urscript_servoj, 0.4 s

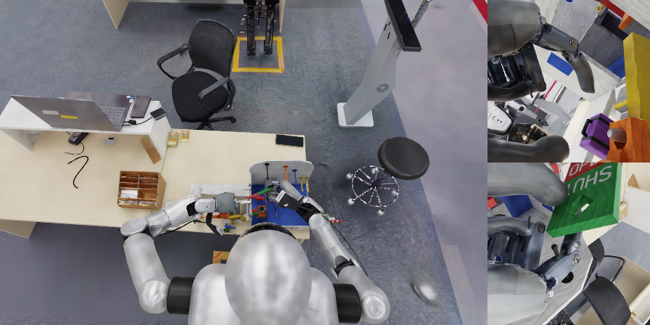R joints -22 -10 32 -103 4 15 9, 383 -18 332, -12 92 -38, 93 24 28, 6, tips 41 134 91, 40 145 114, 15 109 55, -1 115 59, -24 114 57. L joints -55 37 -81 -89 -74 0 -24, 387 140 134, 55 -3 -83, -1 100 -5, 45, tips 43 -116 99, 45 -158 130, 17 -105 64, 1 -110 63, -23 -110 63. Camera -19 39 1316, 47 3 -88, 4 -100 -1
servoj([-0.3844, -0.1758, 0.5652, -1.7967, 0.0767, 0.2603, 0.1644]) # right
rq_move(240) # right
set_thumb([0.041, 0.134, 0.091]) # right
set_index([0.040, 0.145, 0.114]) # right
set_middle([0.015, 0.109, 0.055]) # right
set_ring([-0.001, 0.115, 0.059]) # right
set_little([-0.024, 0.114, 0.057]) # right
servoj([-0.9557, 0.6371, -1.4169, -1.5523, -1.2861, 0.0054, -0.4184]) # left
rq_move(131) # left
set_thumb([0.043, -0.116, 0.099]) # left
set_index([0.045, -0.158, 0.130]) # left
set_middle([0.017, -0.105, 0.064]) # left
set_ring([0.001, -0.110, 0.063]) # left
set_little([-0.023, -0.110, 0.063]) # left

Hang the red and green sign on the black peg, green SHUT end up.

servoj([-0.4435, -0.3266, 0.5487, -1.9435, 0.3432, 0.4063, 0.3794]) # right
rq_move(255) # right
set_thumb([0.041, 0.134, 0.092]) # right
rq_move(118) # left
set_thumb([0.043, -0.116, 0.098]) # left
